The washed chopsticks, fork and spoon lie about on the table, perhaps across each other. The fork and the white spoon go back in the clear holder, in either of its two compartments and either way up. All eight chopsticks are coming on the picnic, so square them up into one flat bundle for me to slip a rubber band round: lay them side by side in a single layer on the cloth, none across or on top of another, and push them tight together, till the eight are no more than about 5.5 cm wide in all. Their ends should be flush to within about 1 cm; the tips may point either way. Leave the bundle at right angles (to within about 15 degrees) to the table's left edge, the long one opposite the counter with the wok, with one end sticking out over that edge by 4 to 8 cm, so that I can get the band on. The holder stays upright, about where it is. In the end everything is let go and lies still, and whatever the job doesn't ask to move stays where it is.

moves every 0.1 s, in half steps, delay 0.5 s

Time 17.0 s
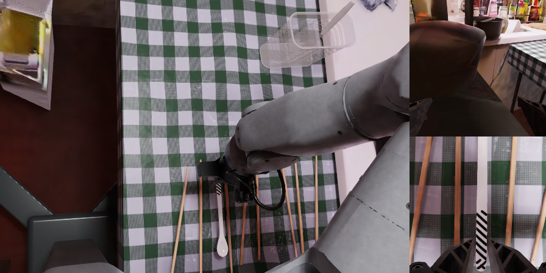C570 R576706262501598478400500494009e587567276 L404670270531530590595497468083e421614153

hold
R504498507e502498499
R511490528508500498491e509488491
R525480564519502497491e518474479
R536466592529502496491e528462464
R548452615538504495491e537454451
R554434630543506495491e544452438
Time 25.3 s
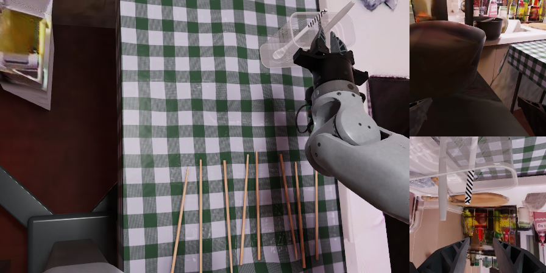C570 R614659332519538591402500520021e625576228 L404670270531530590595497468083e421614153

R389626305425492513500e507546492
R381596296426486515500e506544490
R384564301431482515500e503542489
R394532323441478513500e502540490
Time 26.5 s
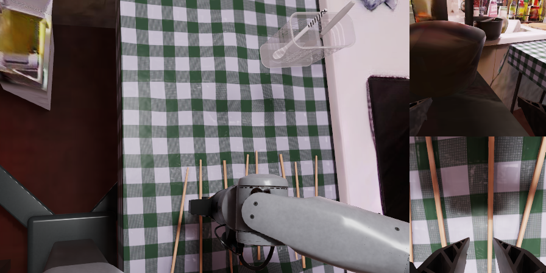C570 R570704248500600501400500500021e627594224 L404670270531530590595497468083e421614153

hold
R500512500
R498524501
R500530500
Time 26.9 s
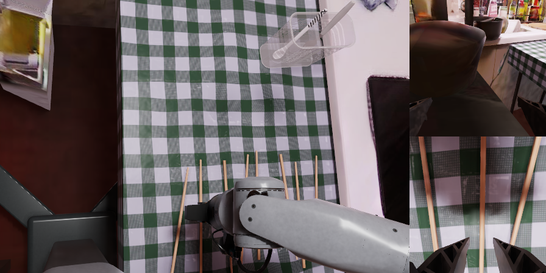C570 R569704247500600500400500500021e627595223 L404670270531530590595497468083e421614153

R497530499
R500528500
R499518498
R499516498
R499520498
R501518497
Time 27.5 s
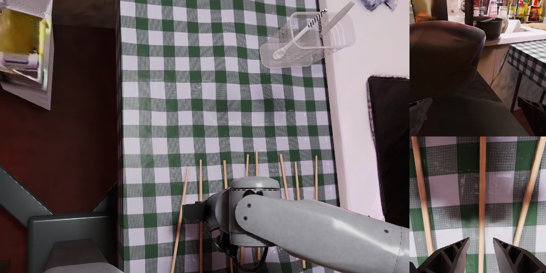C570 R569709248500600500400500499021e627599222 L404670270531530590595497468083e421614153

R498512496
R499506498500498500478
R501502497500498500478
R501502497500500500490
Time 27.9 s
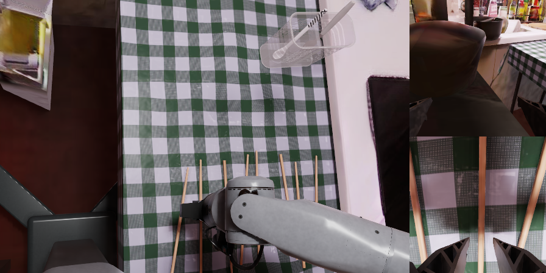C570 R569712248500600501400500499021e626603222 L404670270531530590595497468083e421614153

hold
hold
hold
R502488499
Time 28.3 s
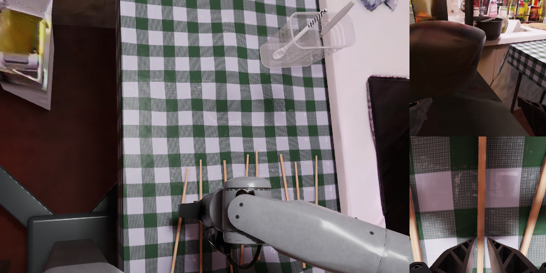C570 R568714248500600501400500499005e626605221 L404670270531530590595497468083e421614153

R502476499
R500468500
R502468504
R503468505
R504472507
R501484506
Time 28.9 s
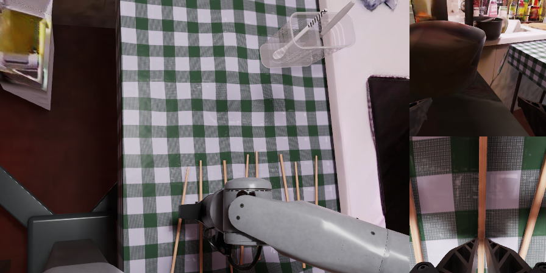C570 R568712247500600500400500499005e626603222 L404670270531530590595497468083e421614153

R501494506
R500498504
R500498504
R500498504
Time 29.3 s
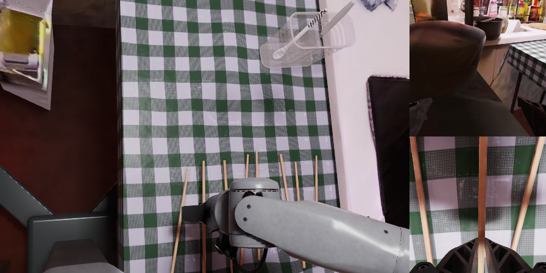C570 R569706247500600500400500499005e627598223 L404670270531530590595497468083e421614153

R500498504
hold
hold
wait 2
R497500504500504500496e500502500
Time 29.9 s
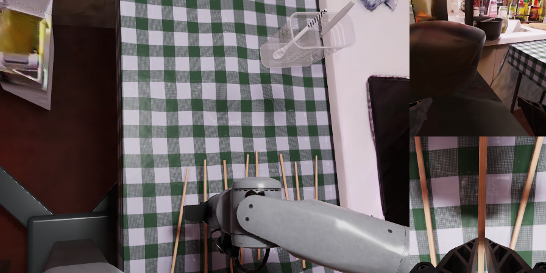C570 R569706247500600500400500499005e627597223 L404670270531530590595497468083e421614153

R492504515502514504496e500510500
R485508531504528507496e497520499
R482512546505542509496e496530500
R477512562507552510496e494538506
R473512573506560511496e492544511
R468510583507564512496e487550518
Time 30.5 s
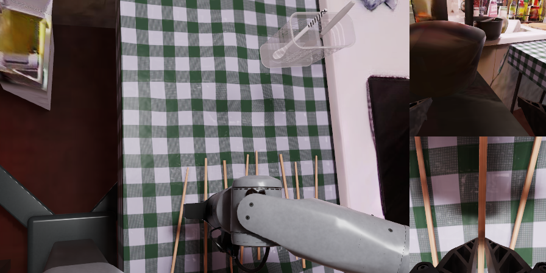C570 R568706248499600501400499503005e627598223 L404670270531530590595497468083e421614153

R464506590505568513496e485552526
R460502585500568513496e480550535
R459498584497566511496e478548544
R454492579492564511496e473542551
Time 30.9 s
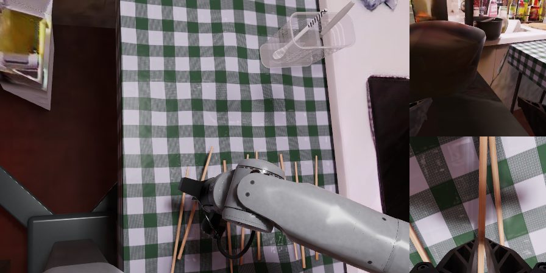C570 R564708259494600505409492540005e626604224 L404670270531530590595497468083e421614153

R453488573490560510496e473534555
R455482565490552507496e471526556
R457480555488544504496e473518555
R460478544487536505496e474512553
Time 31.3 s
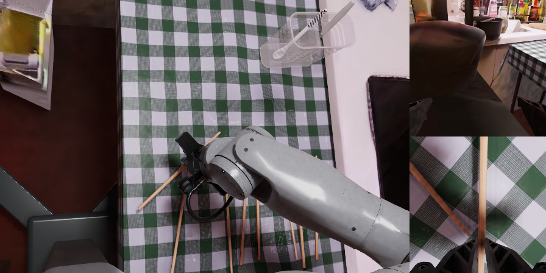C570 R557709275490599508441487580005e622613230 L404670270531530590595497468083e421614153

R464478535488528504496e478506544
R475482525491522500496e483502532
R483490514496512500496e488502520
R492498506e495500507
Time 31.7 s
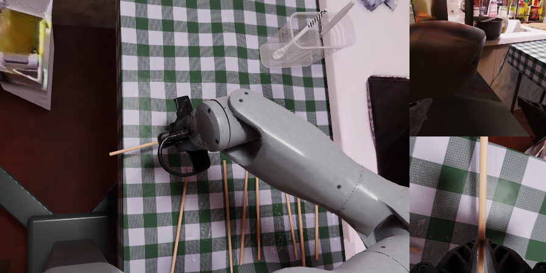C570 R549706286487599504478494597005e618618240 L404670270531530590595497468083e421614153

hold
hold
hold
hold
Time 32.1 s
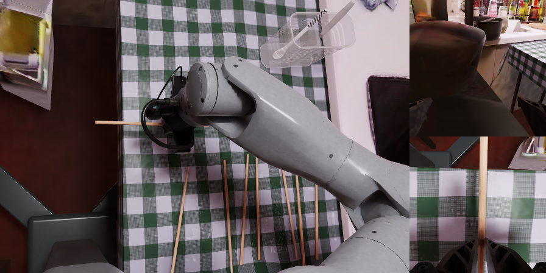C570 R544702291486599499495500600005e614619247 L404670270531530590595497468083e421614153

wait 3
R500510504500500496496
R501520511502498490496
R499526512501498488496
R499526512501500488496
R499524512499500489496
R498520510500498491496
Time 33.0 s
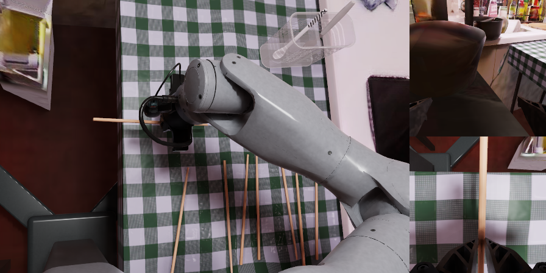C570 R544703292487599499495500600005e613620248 L404670270531530590595497468083e421614153

R498518510501498493496
R498514505499500494496
R499514503
R499514503
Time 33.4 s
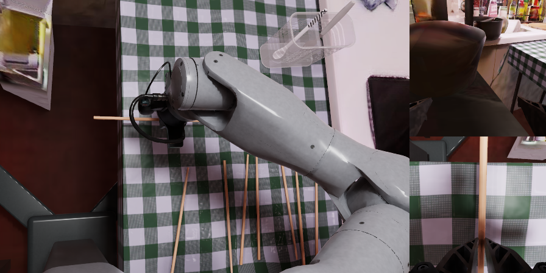C570 R545709294496600500494500600005e609622252 L404670270531530590595497468083e421614153

R500512500
R501508497
R499506498
R501504497500500500514
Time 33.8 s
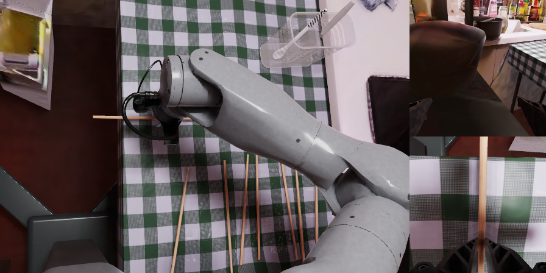C570 R544712296500600500494500600005e607624255 L404670270531530590595497468083e421614153

R501502497500500500505
hold
hold
hold
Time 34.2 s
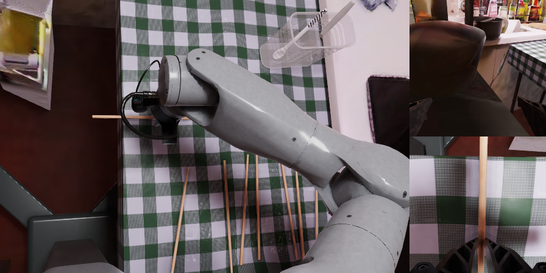C570 R544713296500600500494500600005e606625255 L404670270531530590595497468083e421614153

hold
hold
R500488500
R500478500
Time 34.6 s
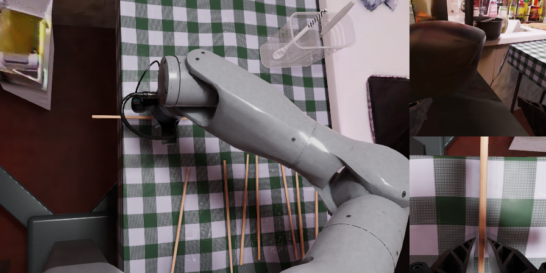C570 R544713296500600500494500600009e606624255 L404670270531530590595497468083e421614153

R500470504502500499511e506496494
R501468506502500499511e507496496
R497476499501500502506
R500488500
R501496502
hold
